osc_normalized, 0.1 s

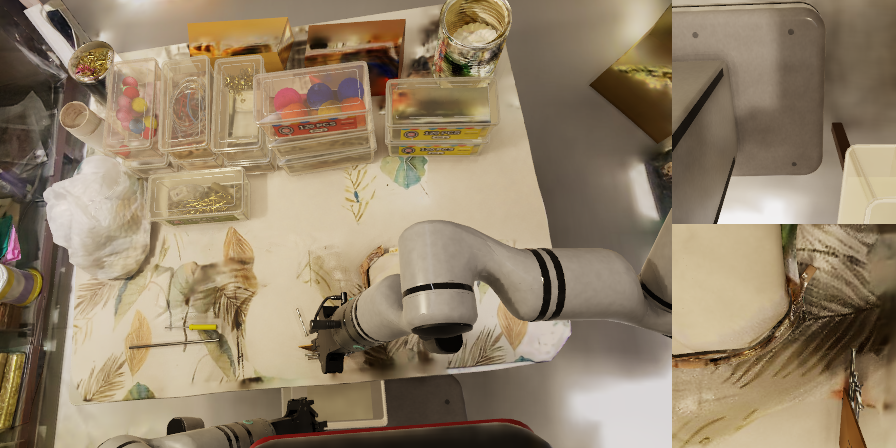R 174 76 66, -9 44 -89, -99 2 11, 1. L 54 97 -18, -3 -44 -90, 100 -2 -3, 2. Camera 156 -19 715, 28 8 -96, -9 -99 -11

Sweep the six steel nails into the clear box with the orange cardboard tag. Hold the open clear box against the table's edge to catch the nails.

[-0.052, 0.000, 0.001, 0.004, 0.018, 0.001, 1.00, 0.000, 0.000, 0.000, 0.000, 0.000, 0.000, 1.00]
